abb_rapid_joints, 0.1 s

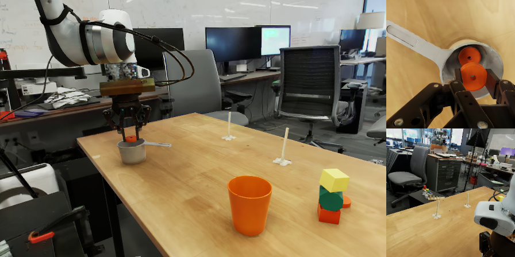R joints 3 22 37 -130 -23 146 -17, 403 347 78, 0 0 -100, -96 28 0, 36. Camera 194 -352 313, 50 81 -30, 84 -54 -5
MoveAbsJ [2.5,21.7,36.7,-130.4,-23.1,145.7,-17.0], vmax, fine, tool0;
g_MoveTo 35.9;

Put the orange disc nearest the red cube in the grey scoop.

MoveAbsJ [3.7,23.4,35.3,-130.3,-24.8,147.0,-15.8], vmax, fine, tool0;
g_MoveTo 0.4;
